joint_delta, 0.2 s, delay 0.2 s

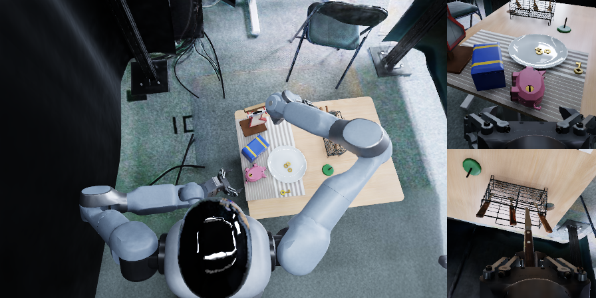R joints 50 53 -108 89 -23 -35 -83, 547 -456 312, 19 -76 -62, 95 31 -9, 18. L joints 22 -48 64 -113 -50 21 -20, 304 -98 93, 35 -67 -66, -89 -46 0, 99. Camera 33 -9 1393, 31 -2 -95, -2 -100 1

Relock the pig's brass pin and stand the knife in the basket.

R486516482356554480515482 L492581498407501503499501
